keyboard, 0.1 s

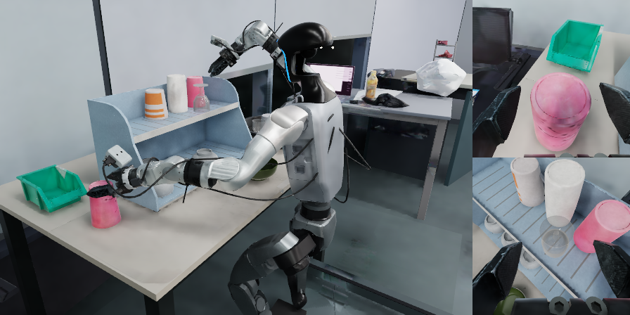R -88 184 1256, -76 65 -10, -13 0 99, 76. L -360 417 834, -93 30 22, 23 -1 97, 83. Camera 528, 0 37 93, 100 0 0

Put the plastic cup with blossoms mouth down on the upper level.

L> a1 f5
